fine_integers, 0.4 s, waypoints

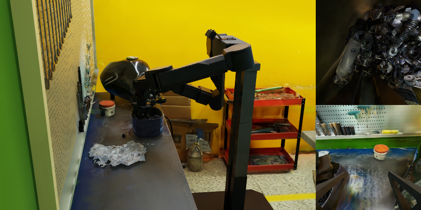R 443 -215 160, 94 3 -35, 2 -100 -3, 99. L 475 -44 67, 9 4 -99, -60 80 -2, 19. Camera 552 1791 824, -9 -94 -34, -100 10 0
44267,-21506,16018,-25441,44,-17734,9881,47473,-4449,6733,-9651,28835,201,1904

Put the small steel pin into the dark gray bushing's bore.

44267,-21500,16019,-25440,40,-17734,9880,47487,-4058,6319,-9702,28741,443,1905
